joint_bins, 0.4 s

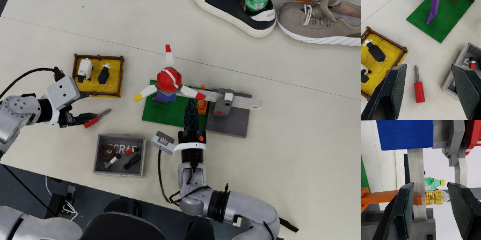R joints -54 -31 81 -19 -5 71 -37, 360 -5 121, 95 30 2, 0 -5 100, 35. L joints -35 99 -38 -4 -71 22 -43, 294 217 135, 49 -55 -67, -73 -68 2, 48. Camera 79 -60 947, 28 8 -96, 27 -96 0

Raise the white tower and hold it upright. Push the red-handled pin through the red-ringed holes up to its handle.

128 128 127 130 128 126 128 111 161 135 110 128 123 88 150 148
